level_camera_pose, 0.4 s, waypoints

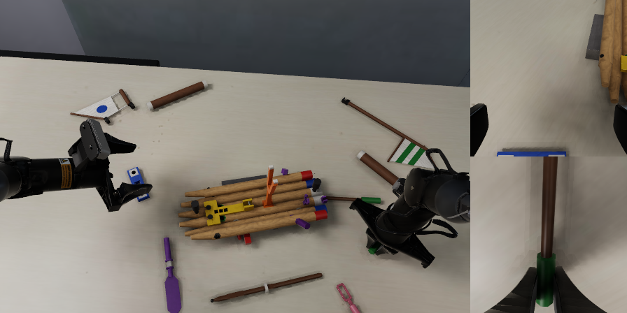R 283 708 256, -3 100 -4, 68 -1 -73, 12. L -199 624 385, 74 54 40, 44 6 -90, 96. Camera 734, 0 83 55, 100 0 0
R571677314497600496568499427012 L450656346574554540544506410096

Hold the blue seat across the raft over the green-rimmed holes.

R571680315497600497571500429000 L443667351578550537543500410097
